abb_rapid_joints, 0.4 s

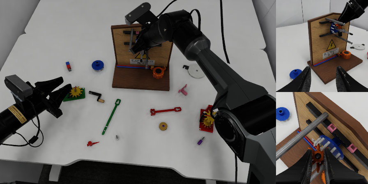R joints 30 122 -114 5 47 -23, 491 -7 218, 49 39 -78, 73 -67 13, 13. L joints 8 71 -13 51 -56 -27, 296 204 219, 82 -54 -17, -55 -84 0, 31. Camera 16 -43 702, 50 5 -87, 10 -99 0
T_ROB_R: MoveAbsJ [30.2,122.3,-113.6,5.0,47.0,-23.0], vmax, fine, tool0;
T_ROB_R: g_MoveTo 13.3;
T_ROB_L: MoveAbsJ [8.0,71.4,-13.0,50.7,-55.7,-26.5], vmax, fine, tool0;
T_ROB_L: g_MoveTo 31.0;

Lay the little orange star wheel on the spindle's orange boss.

T_ROB_R: g_MoveTo 8.5;
T_ROB_L: g_MoveTo 31.8;
